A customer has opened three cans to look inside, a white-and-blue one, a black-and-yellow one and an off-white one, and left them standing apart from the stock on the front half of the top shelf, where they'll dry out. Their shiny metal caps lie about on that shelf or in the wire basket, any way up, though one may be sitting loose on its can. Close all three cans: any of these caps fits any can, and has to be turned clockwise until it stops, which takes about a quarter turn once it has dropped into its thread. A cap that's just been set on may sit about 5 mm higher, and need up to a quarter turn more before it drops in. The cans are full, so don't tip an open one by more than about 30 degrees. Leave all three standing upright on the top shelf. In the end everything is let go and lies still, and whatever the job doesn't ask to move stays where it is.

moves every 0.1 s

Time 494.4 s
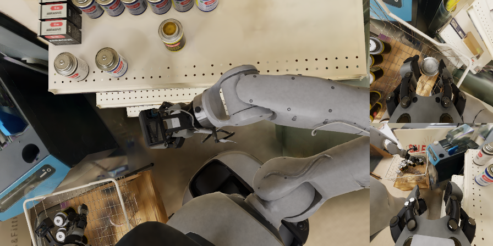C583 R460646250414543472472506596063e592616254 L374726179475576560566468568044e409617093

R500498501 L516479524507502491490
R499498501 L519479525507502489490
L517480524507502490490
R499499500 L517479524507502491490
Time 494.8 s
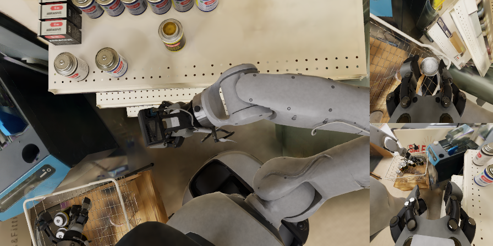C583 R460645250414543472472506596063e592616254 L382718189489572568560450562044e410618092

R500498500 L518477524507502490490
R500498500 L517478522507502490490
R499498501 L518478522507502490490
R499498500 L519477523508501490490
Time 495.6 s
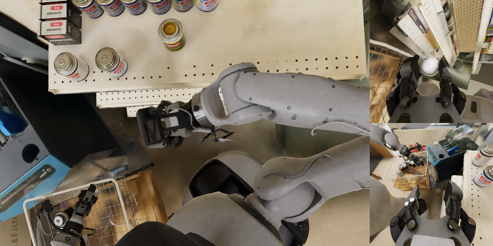C583 R459644250414543472472506596063e591615254 L397701205513557581543423547044e408626088

R499498501 L518479519507501490490
R499498500 L521477520507502489490e494526494
L521478519507503490490e494528495
R500498500 L520477520507502490490
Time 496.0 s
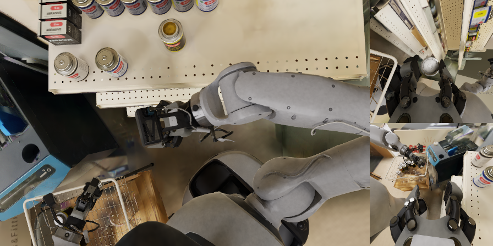C583 R459643250414543472472506596063e591615254 L405693213523546586532413538044e406634087

R500498501 L521476520507502489490
R499498501 L520477518507502489490
L521479517506502489490
R499498500 L522479518505502489490
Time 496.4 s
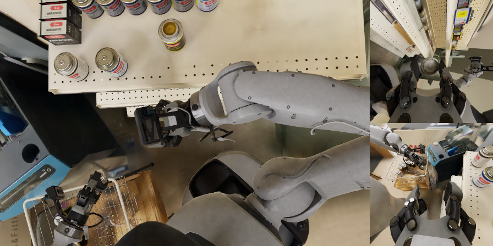C583 R459642251414543472472506596063e591615254 L413683220531532589518406528044e403635091

R499498500 L521481517505503490490
R499498500 L521481517505503490490
R500498501 L521479519506503489490
L520480518506502490490
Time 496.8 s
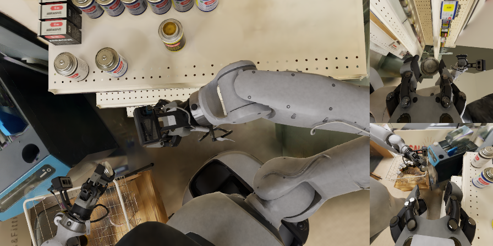C583 R459642251414543472472506596063e590614254 L421675228539518590504402519044e399629099

R499498500 L520481517505502490490
R499498500 L523478518505503489490
L523478517505503490490
R500499501 L523479517505503490490
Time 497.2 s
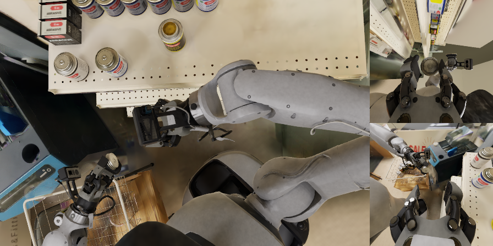C583 R458641251414543472472506596063e590614254 L428666235543505590489401510044e396627108

R499498500 L523477518506503489490
R499498500 L522478517506503490490
R499498501 L522478517505503489490
L522477517505503489490
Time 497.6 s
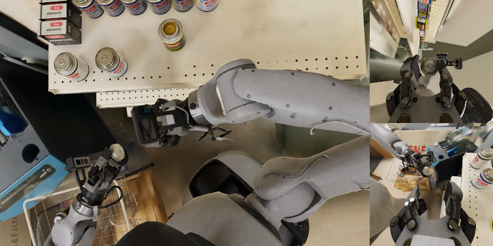C583 R458640251414543472472506596063e590613254 L436657242545490589473404502044e393626117

R500498500 L522478515505504490490
L514487510503503494490
R500499500 L511490508502502495490
R500499501 L511488508503501495490
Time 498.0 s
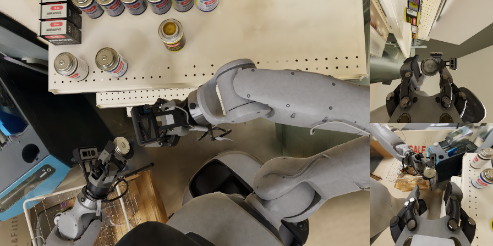C583 R458640251414543472472506596063e590613254 L441651246546481586464407498044e392626124

R500498501 L512488508503501495490
R499499500 L509491507502501496490
L507492506501501497490e497507507
R500500500 L507493505501501497490e497508505
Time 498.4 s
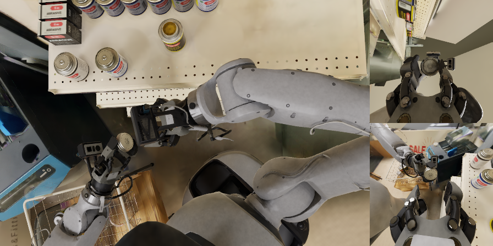C583 R458640251414543472472506596063e590613254 L444647248546476585459409496044e391628128

L505494504
R500499500 L504495503501500498490
L504495503
L505496503501501498490
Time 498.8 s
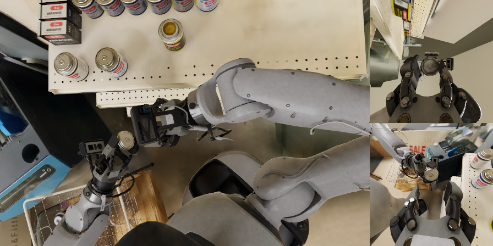C583 R458640251414543472472506596063e590613254 L445646249546474585457410495044e391629129

L505495503
L503497503
L502498502e499504501
Le499505500
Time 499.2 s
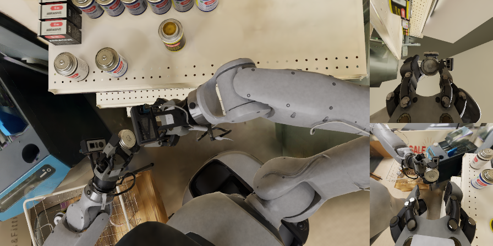C583 R458640251414543472472506596063e590613254 L446645250546473584456410495044e391629130

hold
hold
hold
hold
hold
